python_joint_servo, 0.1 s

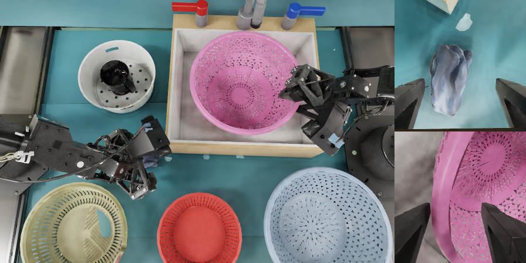R joints -18 -27 56 -8 33 -74, 105 -211 113, 23 42 -88, 43 77 48, 46. L joints -11 3 42 20 30 -56, -28 126 34, 13 -29 -95, -87 -49 3, 64. Camera -129 3 677, 28 0 -96, 0 -100 0
right.servo_j([-0.318, -0.472, 0.977, -0.147, 0.578, -1.288])
right.gripper.move(0.046)
left.servo_j([-0.184, 0.057, 0.740, 0.342, 0.531, -0.978])
left.gripper.move(0.064)

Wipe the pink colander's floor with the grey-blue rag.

right.servo_j([-0.322, -0.453, 0.997, -0.147, 0.557, -1.281])
left.servo_j([-0.171, 0.094, 0.753, 0.341, 0.516, -0.984])
